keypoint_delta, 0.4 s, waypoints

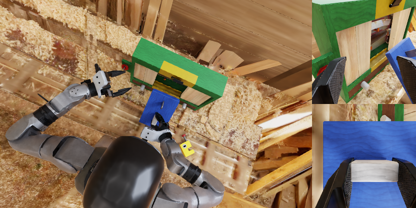R 122 769 122, -26 58 77, 25 -73 63, 44. L -5 638 237, 92 14 38, 38 0 -93, 60. Camera 857, 16 96 23, 99 -16 0

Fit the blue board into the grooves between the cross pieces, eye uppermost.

R508506525524416568499474502 L500500500498500504502500496
